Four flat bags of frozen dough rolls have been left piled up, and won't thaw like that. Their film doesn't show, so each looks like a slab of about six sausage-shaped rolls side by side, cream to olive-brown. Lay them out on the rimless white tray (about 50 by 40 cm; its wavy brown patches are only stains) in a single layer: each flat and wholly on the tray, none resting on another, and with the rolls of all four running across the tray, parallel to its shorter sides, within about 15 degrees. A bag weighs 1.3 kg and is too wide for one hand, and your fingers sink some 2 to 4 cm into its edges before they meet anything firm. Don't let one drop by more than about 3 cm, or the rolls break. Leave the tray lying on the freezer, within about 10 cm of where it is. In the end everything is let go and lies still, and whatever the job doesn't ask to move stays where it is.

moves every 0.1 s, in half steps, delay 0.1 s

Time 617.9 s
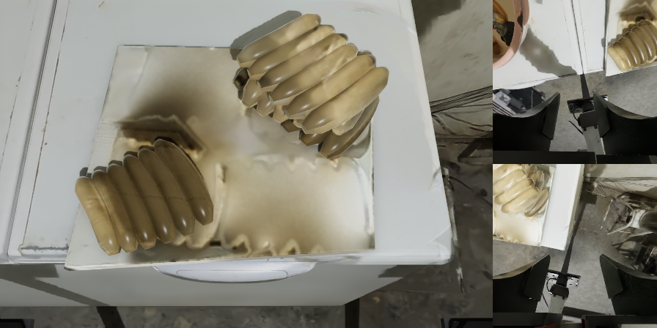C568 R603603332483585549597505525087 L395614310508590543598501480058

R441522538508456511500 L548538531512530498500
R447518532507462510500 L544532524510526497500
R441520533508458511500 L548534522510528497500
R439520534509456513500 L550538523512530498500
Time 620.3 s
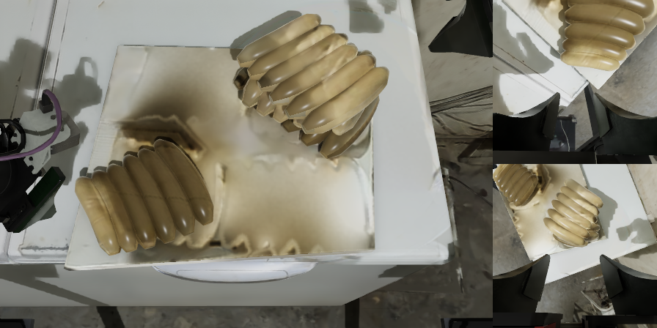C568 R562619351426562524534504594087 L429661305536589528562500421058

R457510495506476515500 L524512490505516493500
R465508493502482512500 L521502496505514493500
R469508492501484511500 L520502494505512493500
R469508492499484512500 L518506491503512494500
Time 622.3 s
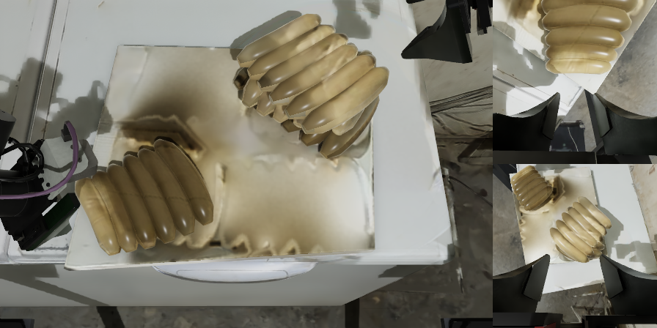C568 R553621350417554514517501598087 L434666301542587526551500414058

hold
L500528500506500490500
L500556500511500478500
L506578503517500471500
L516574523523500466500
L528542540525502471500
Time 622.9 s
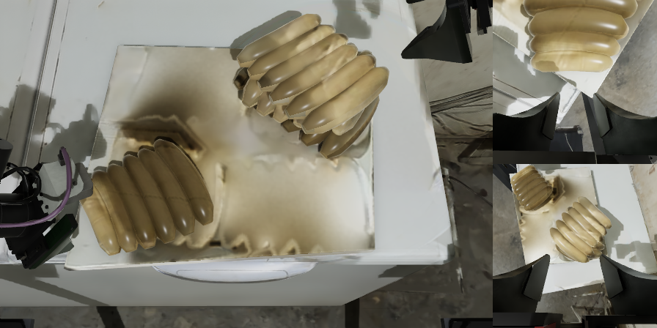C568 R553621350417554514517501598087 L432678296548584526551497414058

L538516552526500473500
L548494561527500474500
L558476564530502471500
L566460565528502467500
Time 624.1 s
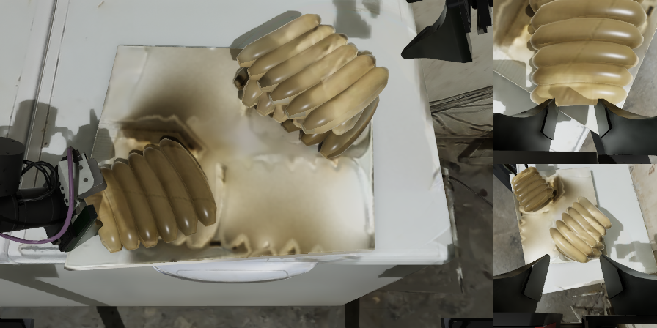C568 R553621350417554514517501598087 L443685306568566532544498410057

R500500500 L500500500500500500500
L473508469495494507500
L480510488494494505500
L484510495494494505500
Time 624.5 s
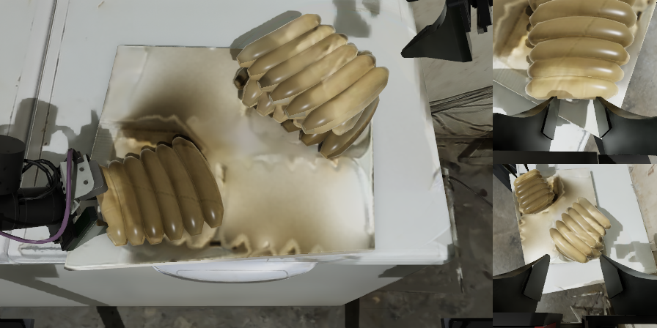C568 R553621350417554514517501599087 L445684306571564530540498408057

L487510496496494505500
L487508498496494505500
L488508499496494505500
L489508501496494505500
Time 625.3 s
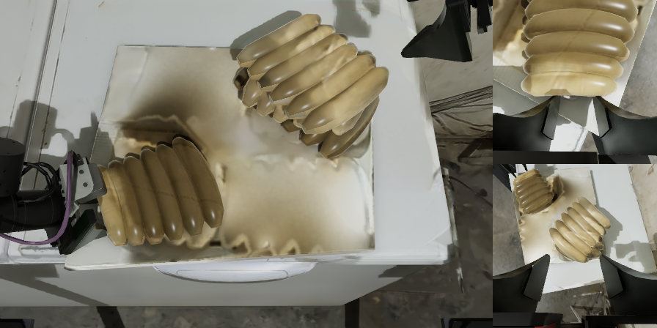C568 R553621351417554514517501598087 L444685305570565529540497409057

L495502503
L495502503
L496502502
hold
hold
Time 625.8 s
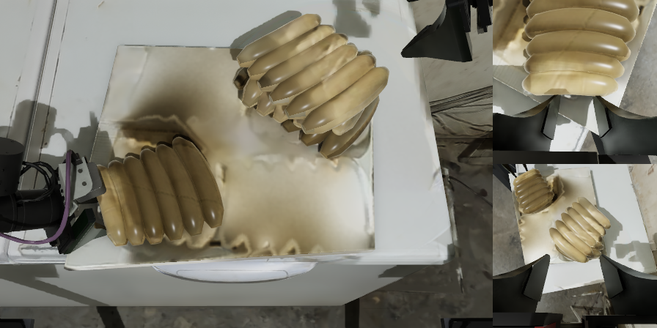C568 R553621351417554514517501598087 L443685305570565529541497409057

hold
hold
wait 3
L500494504509502491500
L500486509517504480500
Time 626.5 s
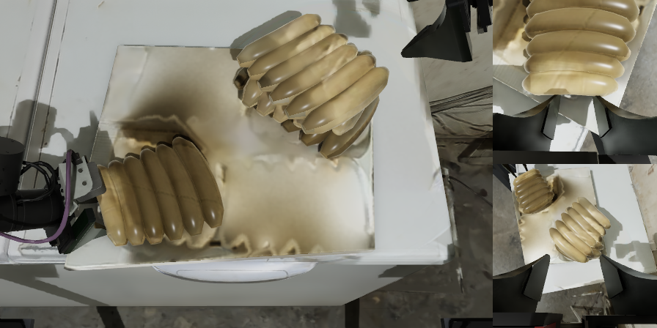C568 R553621351417554514517501598087 L443685305570565529541497409057

L507486510518504475500
L522482504520510469500
L542470512523514470500
L558458517525518471500
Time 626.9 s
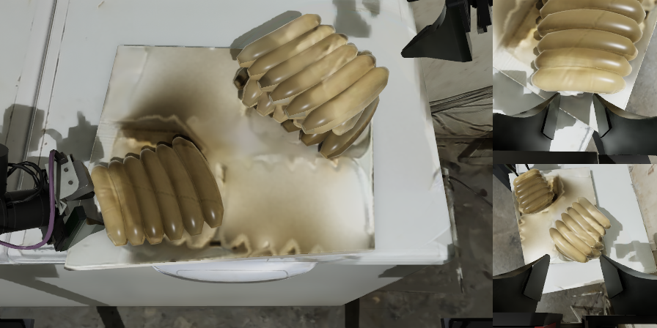C568 R553621351417554514517501598087 L441685308573559535544499410057

L567450519524524472500
L572444521524530472500
L574446525522532473500
L577454523520534474500
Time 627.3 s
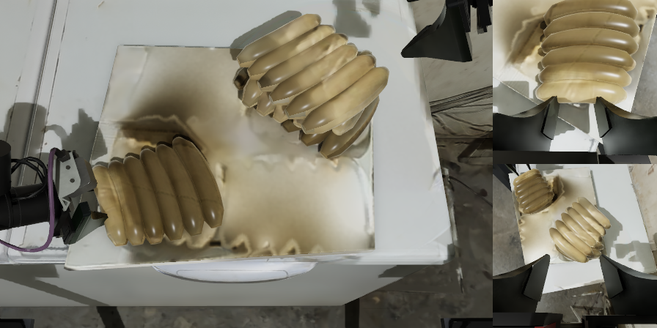C568 R553621351417554514517501598087 L445683311578552535540502409057

L585456525518540475500
L599454530520544474500
L612448529522550473500
L619446526524552472500
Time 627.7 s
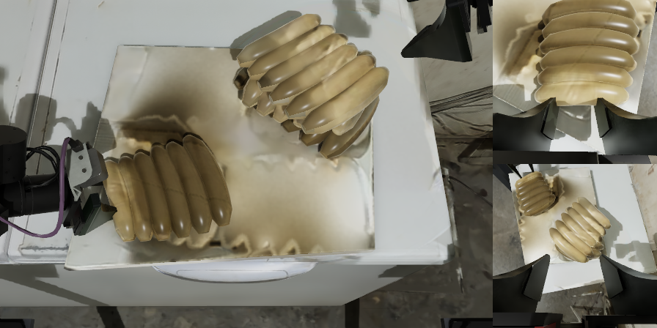C568 R553621351417554514517501598087 L450685314581551529534498406057

L625446518523554470500
L628448512520554469500
L631448504520552469500
L636448497517552468500
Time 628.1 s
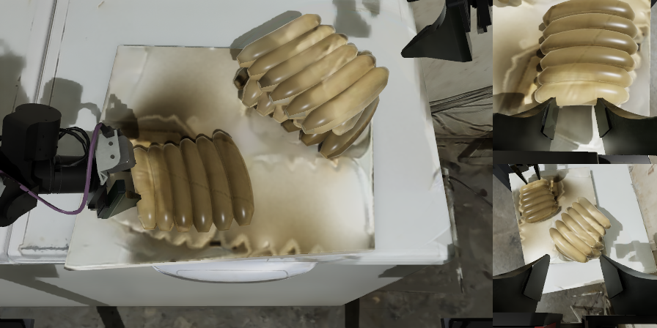C568 R553621351417554514517501598087 L461685319585549519522499402057

L637448490516548469500
L638448484515544468500
L636446476513538468500
L637446474511534469500
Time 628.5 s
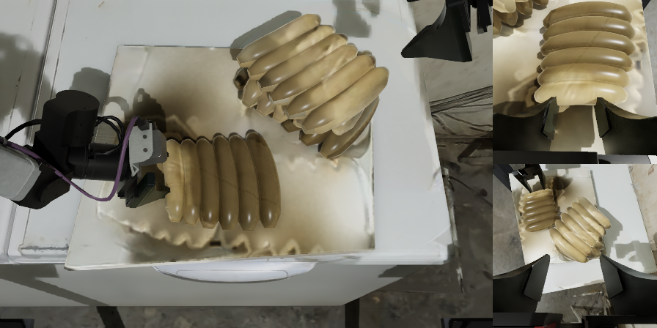C568 R553621351417554514517501598087 L474685322588546511512501401057

L639442473511530469500
L640442474514526470500
L634440475514524470500
L628440476514522470500
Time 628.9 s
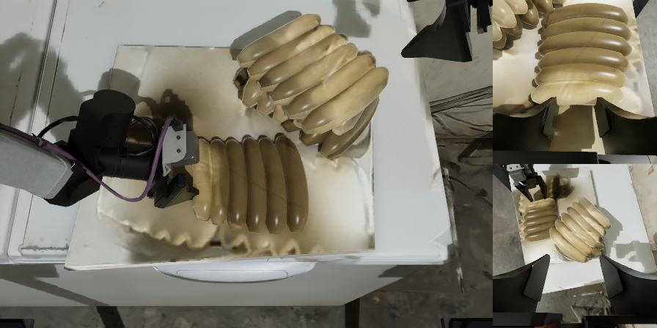C568 R553621351417554514517501598087 L486684321589545506507500400057

L613440479514520470500
L603440480514520470500
L589440481514518470500
L581440483514518470500
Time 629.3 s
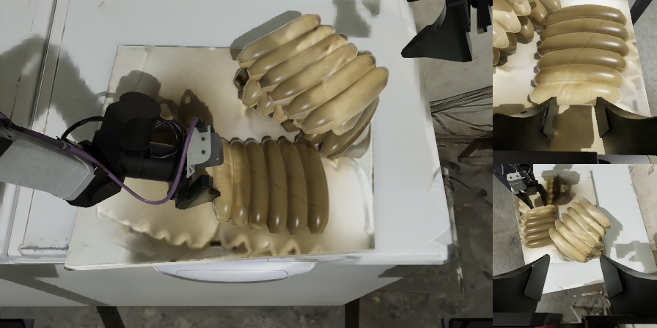C568 R553621351417554514517501598087 L494684320589545505506499400057

L558458486511514478500
L539474489507510483500
L512462489504508487500
L484452490503506489500
L483452489503506492500
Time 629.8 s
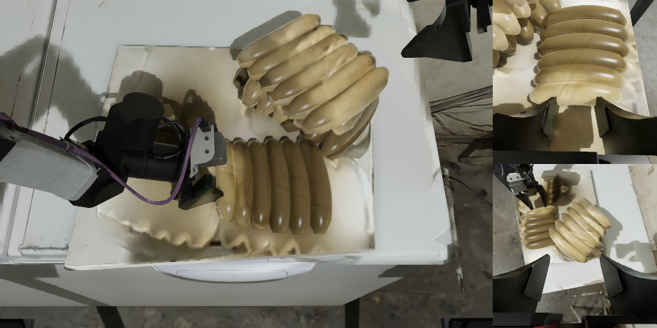C568 R553621351417554514517501598087 L494684320589545506507499400057

L486426490507508492500
L495408491511512492500
L500412487511514492500
L509428495525516496529
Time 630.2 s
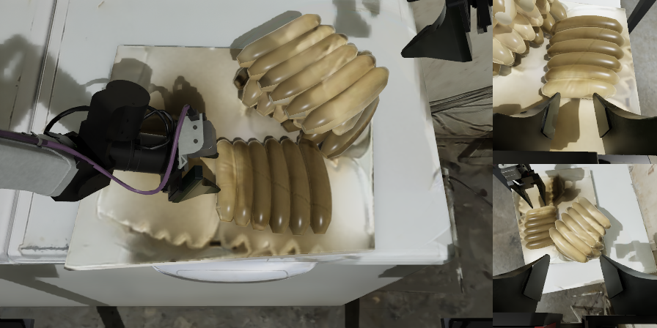C568 R553621351417554514517501598087 L491675321589545508509501400057

L517450502537516501529
L527460513547516505517
L535450529558516503500
L544440533564516502500
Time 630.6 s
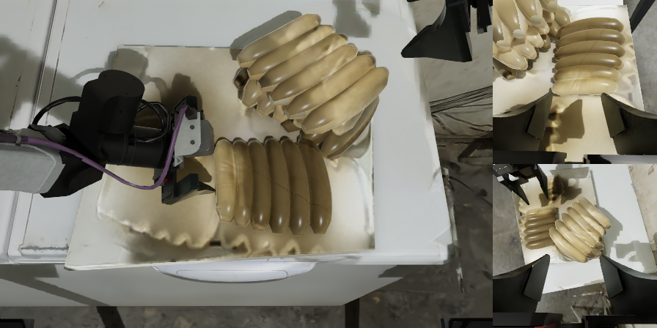C568 R553621351417554514517501598087 L490671323587548511505514401086

L548434536566516502500
R500510509500500500460 L546434537566516502500
R499520521501500497460 L547432539569516502500
R501536536500500496460 L547432539569516502500
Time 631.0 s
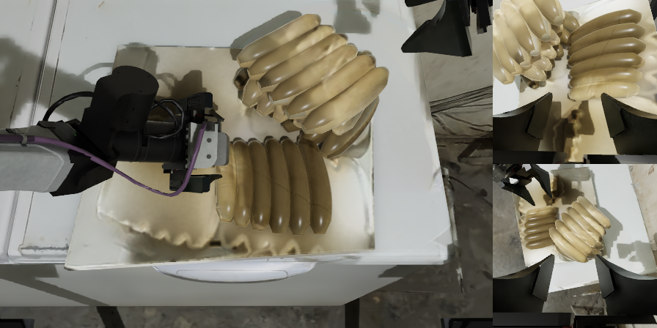C568 R553622351417554514517501598060 L493667329585550519498539408086

R502546551502500495460 L549434538569516502500
R501550558505498493460 L549434538569514502500
R502550564507498492479 L549436538569514502500
R504548568511498492500 L552438538568514501500
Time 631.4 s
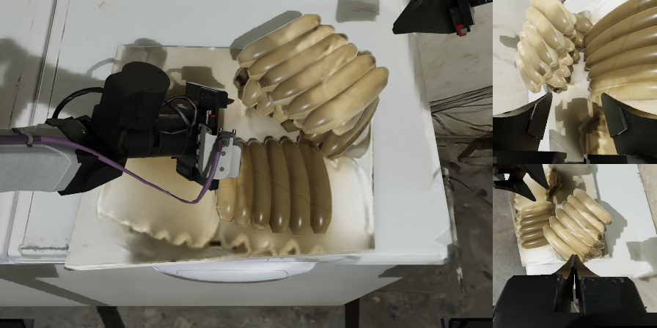C568 R553630357419557511518507598000 L496662334583549528490562423086

R504546568513498491500 L553438542568514501500
R503546566513498491500 L555440541568514501500
R503542566513498491500 L553444538565514500500
R504532552512496494500 L550450526553514497500
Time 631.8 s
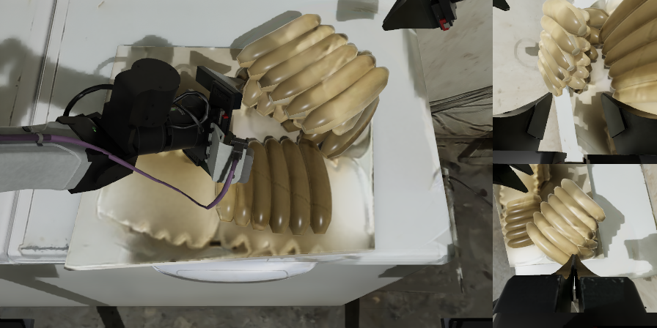C568 R553639365421560511518507598000 L500657340581545537482580442086

R503528546512496494500 L548450522549512495500
R504522538511496494500 L548450518545512495500
R505520536511498494500 L547452516541512492500
R504522529509498495500 L545454513538512491500
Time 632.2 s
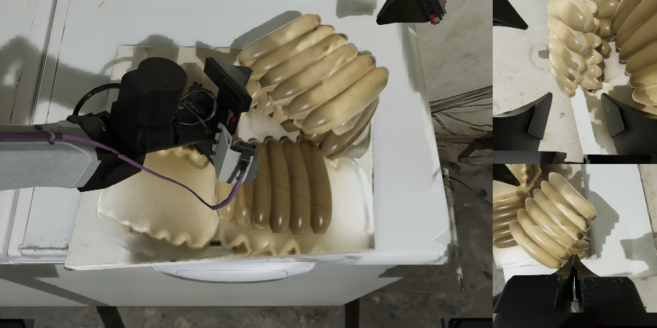C568 R553643371422562512518504598000 L502655344580542542476587458086

R505520522507498496500 L543456509534510491500
R505512522507498496500 L540460504528510490500
R503510523509496495500 L542458503526510489500
R505512522507496496500 L542458503526510489500
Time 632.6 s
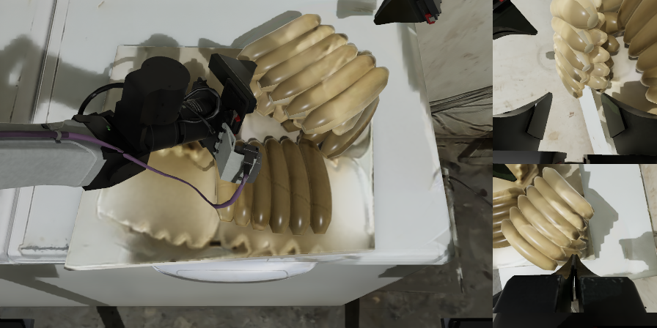C568 R553646374423563512518504598000 L503654346580540544473590467086

R504516521507496496500 L543460505528510488500
R504520516504498495500 L542460503528510488500
R506516511 L540464499523510488500
R505510509 L538462496519508488500
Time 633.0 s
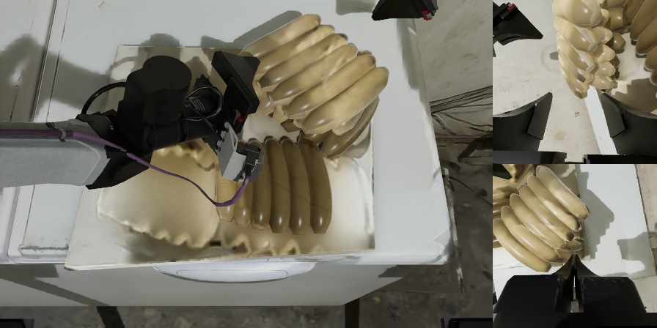C568 R553648376423563513518502598000 L504653347580539546472592472086

R504504507 L538462496518508486500
R504504507 L536464495516508487500
R504502507 L535466493515508485500
R504502507 L535468493513508486500
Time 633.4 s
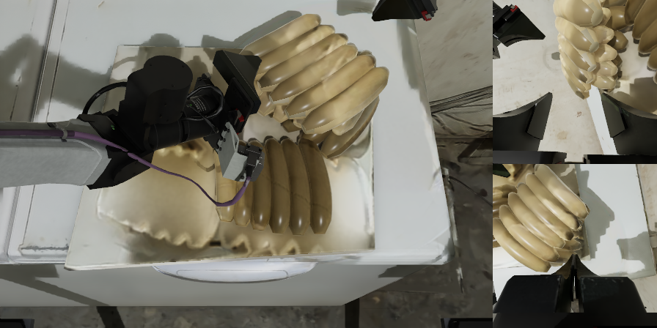C568 R553648377424564513518502598000 L504652347580538546471592475086

R503504505 L531468495511508487500
R502506504 L521472498510506488500
R503504501 L512476501509504491500
R503504501 L507484501506502495500
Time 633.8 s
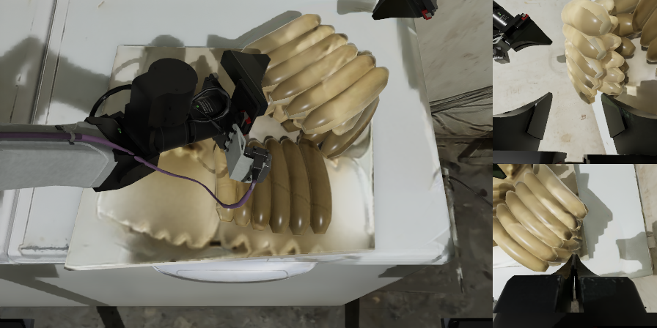C568 R553648377424564513517500599000 L508650347583533546474594479086

L504494498
hold
L501504497
L501506497
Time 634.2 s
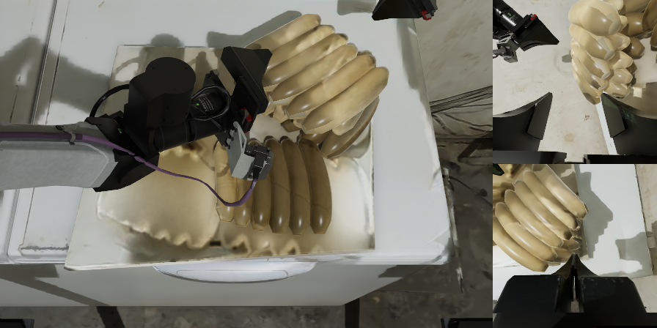C568 R553648377424564513517500599000 L508648347583530547476595482086

L501506497
L501504497
L501502497
L501502497
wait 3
R500528496502490512500 L502528499
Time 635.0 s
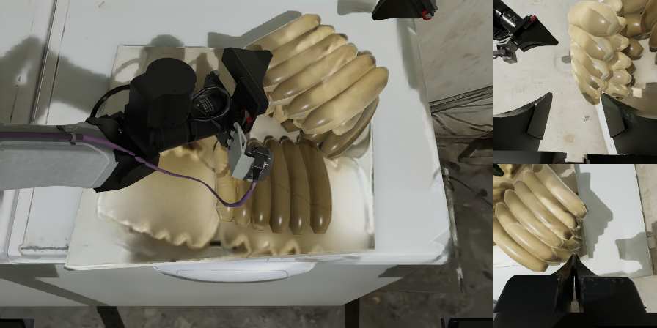C568 R553649377424564513517500599000 L508648347584530546476595482086

R501558493503480523500 L504554498
R499558489501480524500 L504550498
R496566493501486520500 L501556497
R488560495505492513500 L501550497
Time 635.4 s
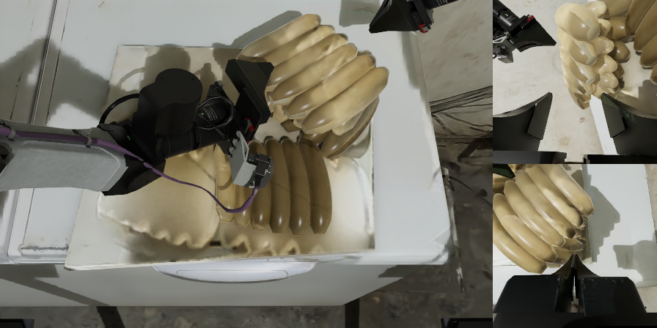C568 R554656376420560507511502599000 L509656347583532545474594480086

R471536488508494511500 L504542503502498495500
R463520485507496510500 L506536503
R450498478509496509500 L507514505
R435474475510496511500 L511496508503498494500
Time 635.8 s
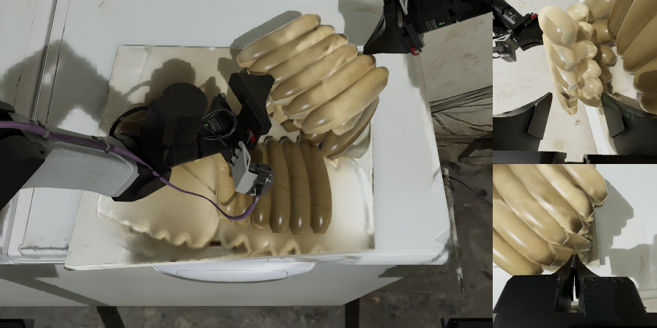C568 R554667373419559505509504599000 L510664347583533544473594480086

R422468464509496509500 L510488511503498494500
R411468454506494508500 L505490509503496494500
R403468449503492510500 L501492506
R396468444498488514500 L498496505
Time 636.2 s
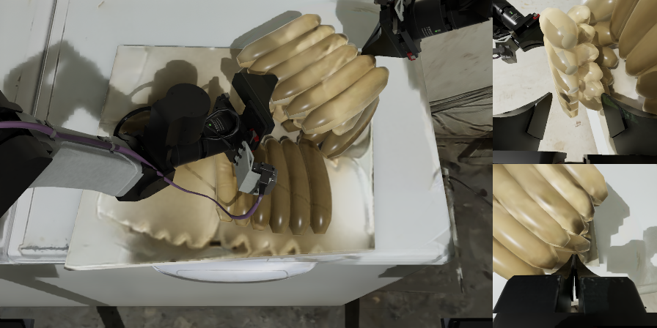C568 R553667373422561513514498599000 L511663347584531544474595481086

R390468440496484518500 L498496505
R385468436495482521500 L497498506
R382468433494478523500 L497498506
R381468431493476526500 L497498506
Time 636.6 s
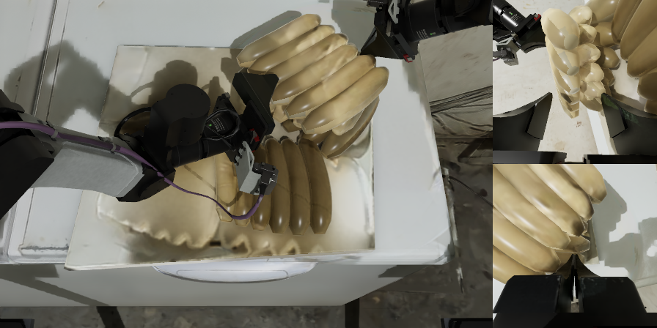C568 R553667372426564518519495598000 L512663347584530545475595482086

R376468427492474527500 L497500504
R376466427492472529500 L497500504
R376466427492470529500 L497502504
R378466426492470529500
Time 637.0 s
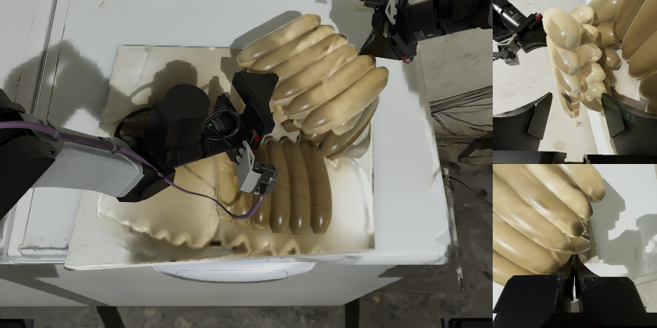C568 R552667372427565520521494598000 L512663347584530545476595482086

R379466428492470529500
R379466428491468530500
R379466428491468530500
R379466428492468531500
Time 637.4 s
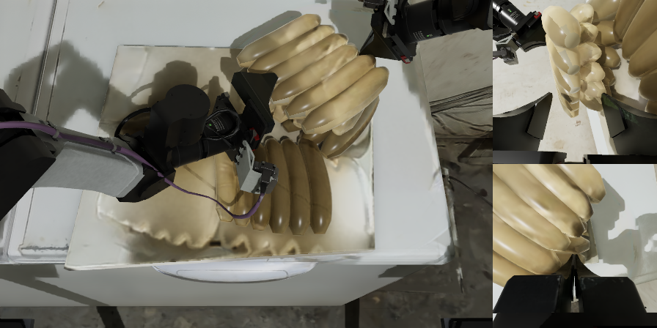C568 R552667372427566520522494597000 L511663348584530546476595481086

R379466428492468531500
R379466428492468531500
R379466428492468531500
R379466428492468531500
R379466428492468531500
R379466428492468531500
R500500500500500500500
hold
R492498497
R491498496
R491500496
R489498497
R489500497
R491500496
R491500496
R491500496
R492500497
R492500497
R492500497
R492500497
R492500497
R492500497
R492500497
R492500497
R494500497
R494500497
R494500497
R494500497
R491492500498490510500
R488484502499480519500
R486476503496472527500
R482468505496466536500
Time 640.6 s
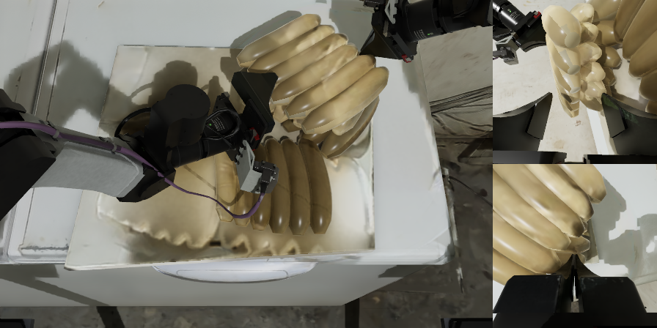C568 R552667372426565517519496598000 L511663348584530546477595481086

R480462506499464541500
R476456506503462544500
R454454486502468542500
R432454465501472540500
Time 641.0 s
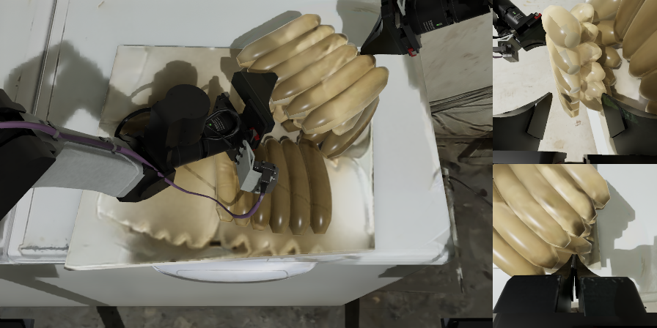C568 R553666373418557503507505600000 L511663348584530546477595481086

R424454458501478536500
R408450440494476539500
R390444422486474543500
R395452419486476534500
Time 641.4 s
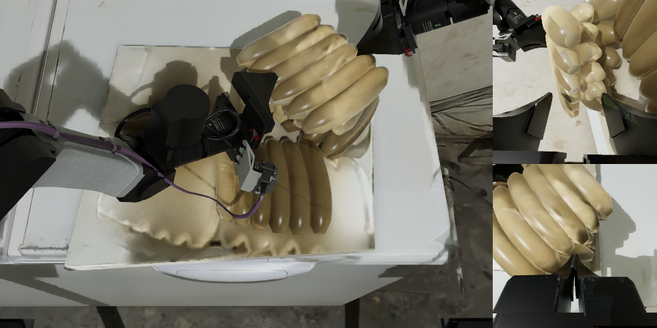C568 R547665371413550498500503600000 L511663348584530546477595481086

R422452424483484527500
R436450425482490521500
R441450427481492516500
R441450425482492514500
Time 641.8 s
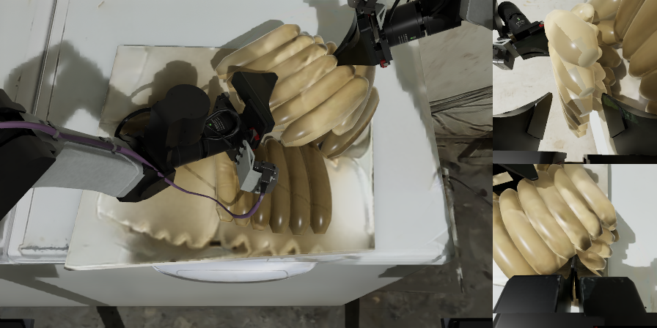C568 R538665365410544493493501600000 L511663348584530546477595481086

R439450426482492514500
R441450429484492513500
R442450433486492512500
R456450446488494511500
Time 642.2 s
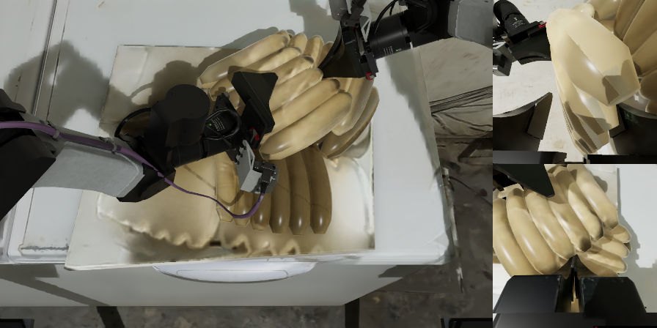C568 R531665359410543491491503600000 L511663348584530546477595481086

R469450458488494511500
R487456480493500508500
R499460494497502504500
R507464501501504502500
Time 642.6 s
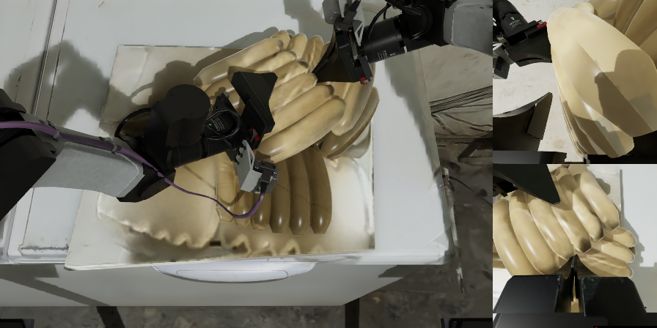C568 R529665358410543491492504600000 L511663348584530546476595481086

R508464503
R514466510504506498500
R520468517505508497500
R525470521505510497500
R528470524507510496500
R533472528509510495500
R535472532508512494500
R539474536510514493500
R540472538510514493500
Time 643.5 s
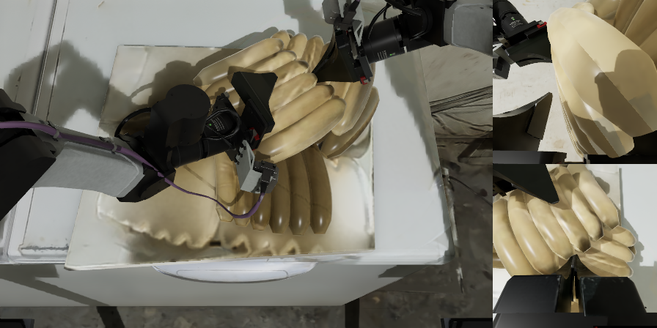C568 R529665358410543492493504600000 L511663348584530546476595481086

R539472536511514494500
R539472536511512494500
R539472536511512494500
R538472534510512493500
R538472534510512493500
R535472532508512494500
R529474525507510496500
R514476513504504500500
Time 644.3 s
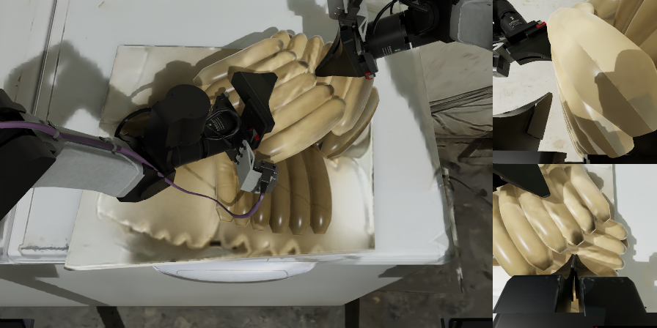C568 R533665361411546497497501600000 L511663348584530546476595481086

R498482501
R493492495
R495500491
R495502491
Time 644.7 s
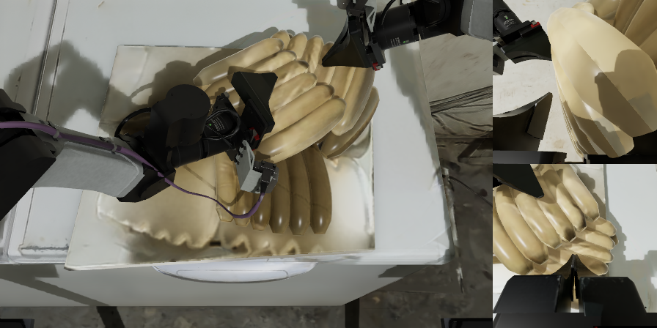C568 R535662363412547500499499600000 L511663348584530546476595481086

R496500493
R495500496
R498500496
R498500496
R498500496
R496500497
hold
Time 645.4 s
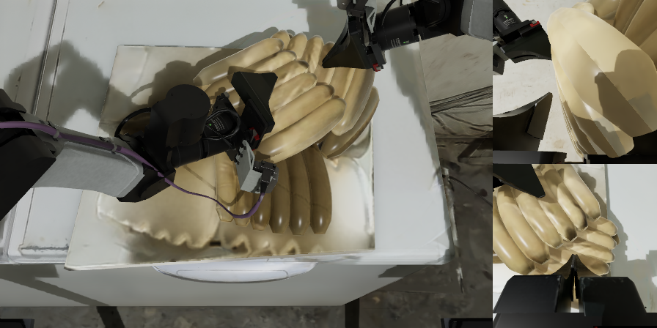C568 R535662363412547499499499600000 L511663348584530546476595481086

hold
hold
R509484504 L490496494
R520464512 L478492489
